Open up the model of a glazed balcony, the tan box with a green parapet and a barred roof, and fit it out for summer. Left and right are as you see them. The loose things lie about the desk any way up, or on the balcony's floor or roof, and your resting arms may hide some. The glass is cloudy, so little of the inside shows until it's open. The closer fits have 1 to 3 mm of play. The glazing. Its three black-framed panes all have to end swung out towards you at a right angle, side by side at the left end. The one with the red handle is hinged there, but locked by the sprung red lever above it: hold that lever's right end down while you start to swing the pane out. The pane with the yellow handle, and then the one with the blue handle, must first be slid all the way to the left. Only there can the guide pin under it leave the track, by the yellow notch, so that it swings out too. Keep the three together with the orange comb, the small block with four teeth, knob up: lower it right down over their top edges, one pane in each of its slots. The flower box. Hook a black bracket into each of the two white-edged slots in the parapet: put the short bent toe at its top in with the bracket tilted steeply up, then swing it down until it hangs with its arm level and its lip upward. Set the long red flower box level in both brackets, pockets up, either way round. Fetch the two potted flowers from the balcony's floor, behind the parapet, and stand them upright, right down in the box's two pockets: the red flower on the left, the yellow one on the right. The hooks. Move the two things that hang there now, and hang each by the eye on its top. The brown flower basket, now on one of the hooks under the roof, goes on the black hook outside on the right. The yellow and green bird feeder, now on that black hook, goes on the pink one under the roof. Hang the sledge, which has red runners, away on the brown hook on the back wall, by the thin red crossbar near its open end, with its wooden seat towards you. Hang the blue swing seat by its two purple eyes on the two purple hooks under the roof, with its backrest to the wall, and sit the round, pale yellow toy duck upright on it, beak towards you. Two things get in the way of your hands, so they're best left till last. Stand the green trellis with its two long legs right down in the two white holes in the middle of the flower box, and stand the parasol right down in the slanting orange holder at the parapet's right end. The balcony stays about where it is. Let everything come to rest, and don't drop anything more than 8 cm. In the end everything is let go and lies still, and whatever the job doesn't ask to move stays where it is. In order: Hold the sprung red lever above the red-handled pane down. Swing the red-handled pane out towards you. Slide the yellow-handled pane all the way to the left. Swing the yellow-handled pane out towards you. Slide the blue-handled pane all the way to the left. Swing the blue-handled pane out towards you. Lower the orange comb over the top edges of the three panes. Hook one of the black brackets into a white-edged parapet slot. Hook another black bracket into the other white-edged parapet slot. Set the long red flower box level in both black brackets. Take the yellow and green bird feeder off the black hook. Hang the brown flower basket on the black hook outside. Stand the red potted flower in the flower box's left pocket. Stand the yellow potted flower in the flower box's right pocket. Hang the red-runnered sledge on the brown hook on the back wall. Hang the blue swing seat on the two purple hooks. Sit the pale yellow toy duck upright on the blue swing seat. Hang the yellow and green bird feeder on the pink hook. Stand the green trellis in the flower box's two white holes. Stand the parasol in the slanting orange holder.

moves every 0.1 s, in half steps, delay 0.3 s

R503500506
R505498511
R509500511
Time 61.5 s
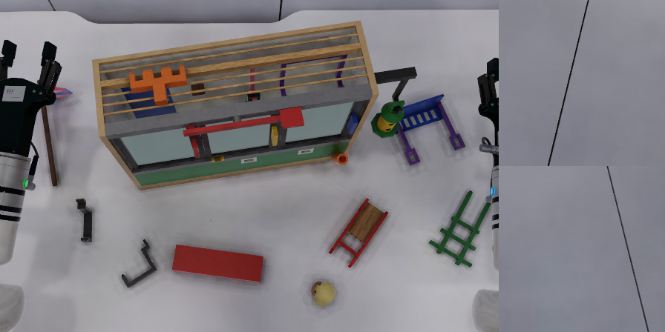C572 R592676344507492599598518494055e574632246 L430664344513484598596477484055e431631239

R509498513
R511500511
R507500507
R506500501
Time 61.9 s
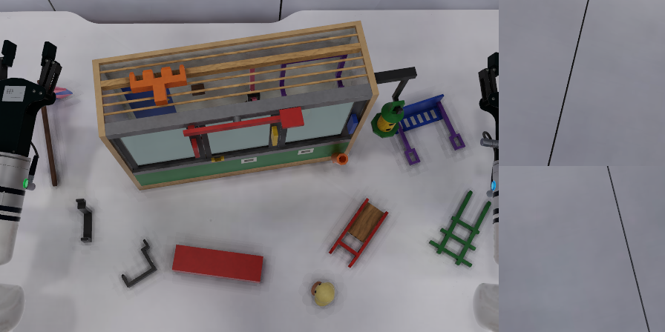C572 R593675346507492599598519494055e575633244 L430664344513484598596477484055e431631239

hold
hold
hold
hold
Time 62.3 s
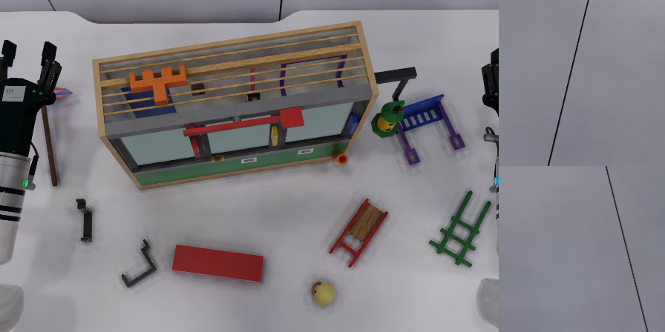C572 R594675347508493599598519494055e577633242 L430664344513484598596477484055e431631239

R502490504502496498500e506498499
R496462518507488495500e522494498
R491426529513476491500e542488499
R480400534516462486500e565480495
R467390524514452479500e582472487
R449402504507444473500e595466475
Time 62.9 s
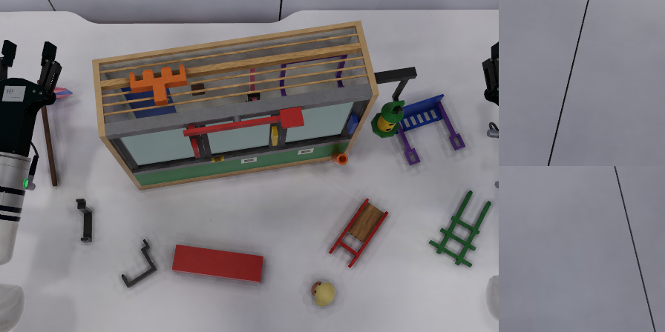C572 R592670350500490599599517502055e580632242 L430664344513484598596477484055e431631239

R433434472496438467500e601458465
R426480439484438462500e598446467
R434522410474440459500e590436470
R452552386466444460500e582430471
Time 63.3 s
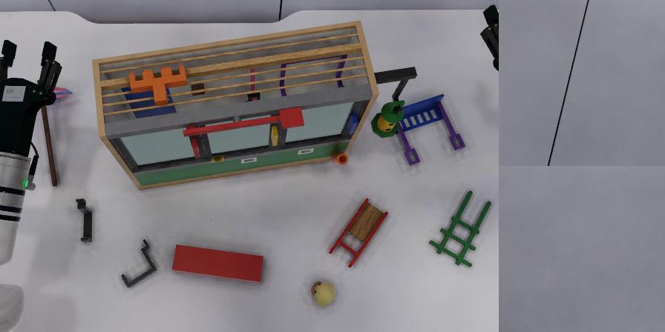C572 R580651352462486591592503539055e595626241 L430664344513484598596477484055e431631239

R474572370462452460500e570428472
R493576364462460463500e560430470
R508570374463470468500e545438475
R517554401471480475500e532452480
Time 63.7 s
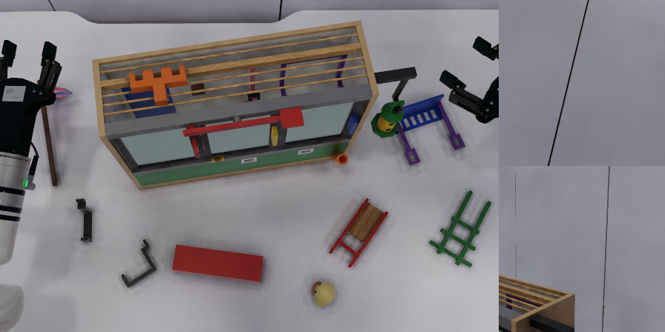C572 R565658332427518566566495575055e612614235 L430664344513484598596477484055e431631239

R515530439484488484500e517470488
R509512477495496493500e506488497
R502502496
hold
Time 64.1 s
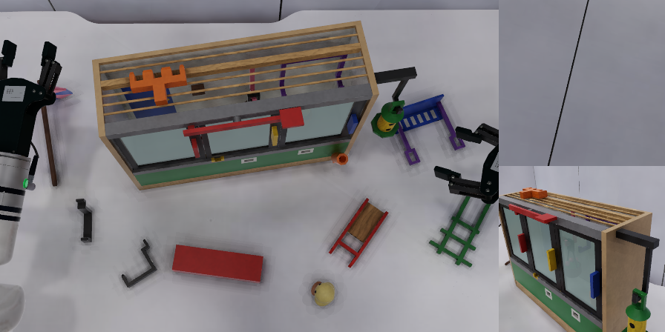C572 R565671309422546543550503587055e620604230 L430664344513484598596477484055e431631239

hold
hold
L502500500e498500502
L504504504498504502500e494496503
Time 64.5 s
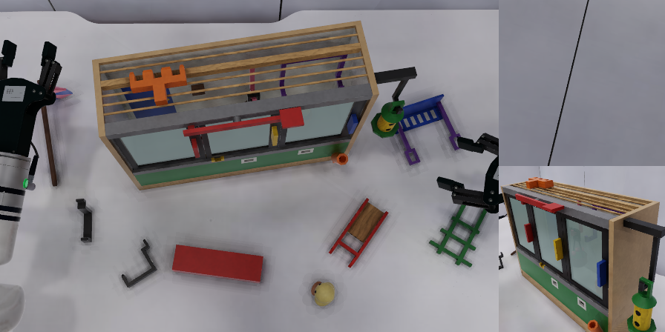C572 R566672308423548542549503587055e621602230 L430664344513484598596477484055e431631239

L509508509494510503500e487492509
L513512512491514505500e478486514
L515514512487518505500e472480517
L517518512485520506500e465474522
L515518514483522508500e461468526
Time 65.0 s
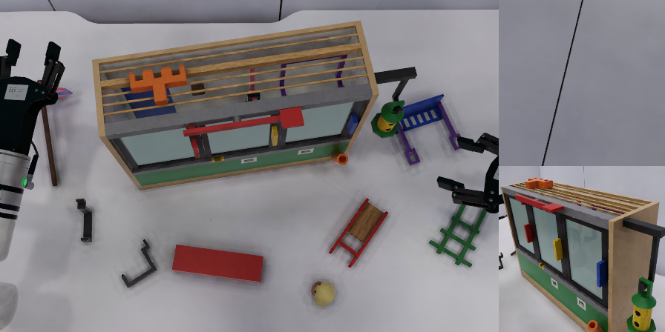C572 R566672308423547542549503587055e621602230 L431665345517487598595477480055e430630240

L515520510481524510500e459462528
L509520505479524512500e455456527
L506522501476524513500e455452527
L500518498476526513500e457450525
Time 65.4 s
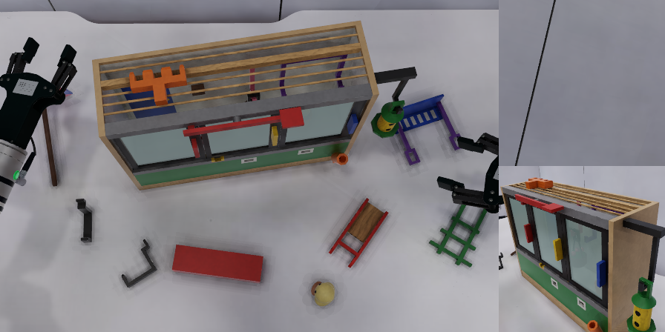C572 R566672308423547542549503587055e621602230 L435670347532499595592478469055e424625244

L495516491474524515500e459446522
L490514485474522519500e455434525
L484506482474522517500e457430523
L474500479476520519500e464436516
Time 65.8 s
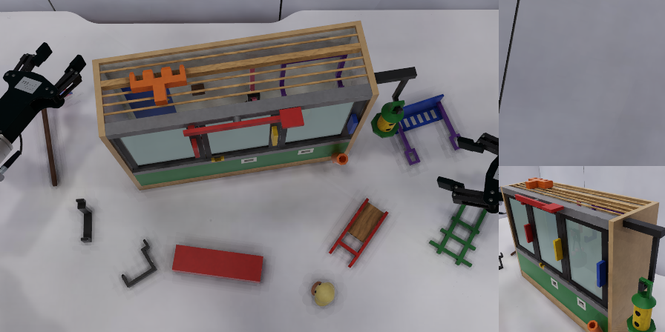C572 R566672308423547542549503587055e621602230 L437675346547519586587477457055e415616249

L473502473477520522500e466432514
L467494472479518522500e469430511
L461490471479514524500e471426507
L459486469481514524500e473424505
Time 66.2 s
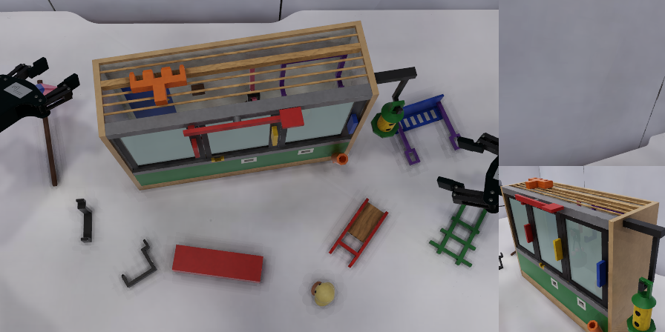C572 R566672308423547542549503587055e621602230 L435678340556541572583478448055e407603253

L455478473485512524500e478430502
L455478473487510523500e482436498
L457476475490510521500e485442494
L458476479492508521500e489448493
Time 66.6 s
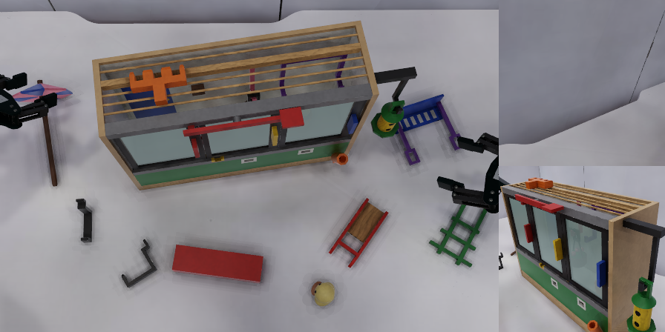C572 R566672308423547542549503587055e621602230 L428678333555559559580482443055e402589255

L462478482492506519500e491452493
L465478486494506515500e493460493
L471480491496506514500e495470493
L481484492497504510500e497476494
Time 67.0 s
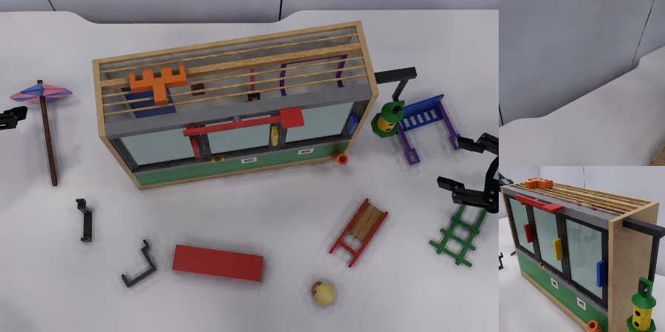C572 R566672308423547542549503587055e621602230 L420674328549572550579489439055e399578254

L490490497e498484496
L496496500e498494498
hold
hold
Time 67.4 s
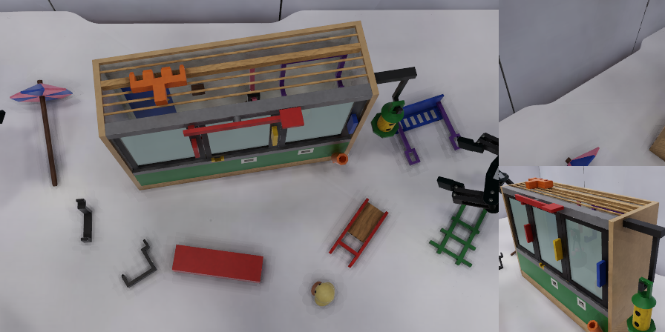C572 R566672308423547542549503587055e621602230 L414671326544577546577493437055e398573253

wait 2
R482492502499496494500 L520500486498492502500
R463486504500492486500 L537502474496486504500
R449474508500488482491 L552498468496482504495
R447474510500488480491 L552496470495478506495
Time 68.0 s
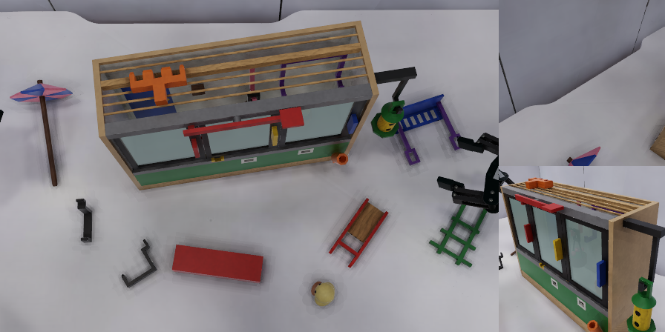C572 R565672308423548542549504587055e621601230 L415671325543577546578493438055e398571252

R444470514502486480493 L556498464495478506500
R444470514502484480481 L556498466497478506492
R442468516502484480482 L555502462495476506492
R440464517502484480488 L551508455493476505495
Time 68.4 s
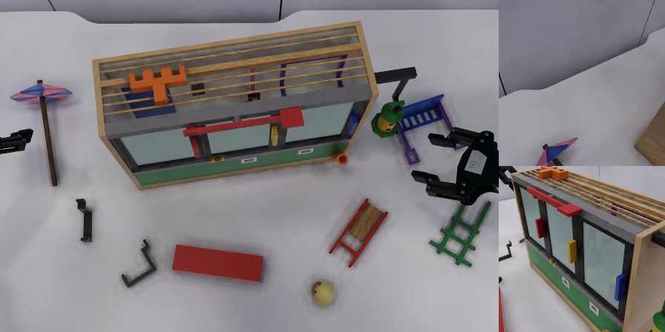C572 R555669308426558535544501590047e623593234 L426672318535580548586493449050e397562248

R458472513504488486500 L532510465496484504500
R456468515504486486483 L534514464496484504493
R449472508498484484483 L548510465498478504493
R432456518500480484489 L571508460498480502495
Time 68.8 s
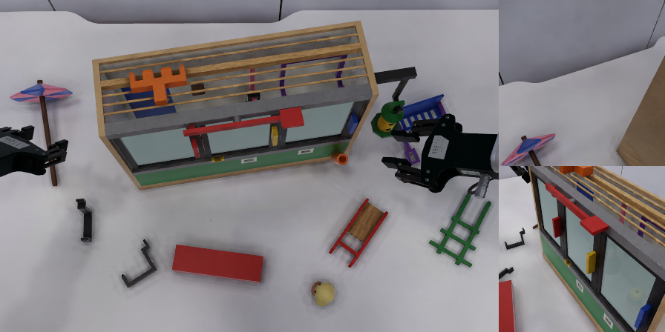C572 R544664310431567528535497594029e620582245 L437671312525582551593495462043e394563244

R452470513501486488500 L546510469498488502500
R452470511501484488487 L553506480500488502493
R445472506498482486487 L564502485502480502493
R428458512498480486495 L589500482504482500495
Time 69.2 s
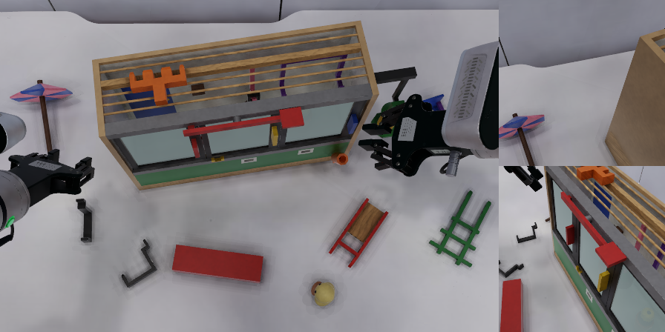C572 R535659312437575520526496596013e613573255 L446673306516583553597497476037e393574246

R449472504499486492500 L566502485502490500500
R451478505499484492500 L565502491504490500500
R451484503493484489500 L569502498506482503500
R433474505495480489500 L591502496506484501500
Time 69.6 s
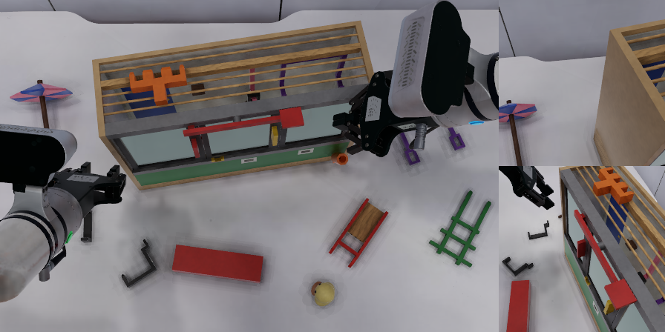C572 R526654314442581513516496599000e604567264 L456673303506583556600499490030e403586256

R454484499495486491500 L567500493502492500500
R468498498496490496500 L559504497504492500500
R480510498496494496500 L550504506508486501500
R478512496496494498500 L560504503506490501500
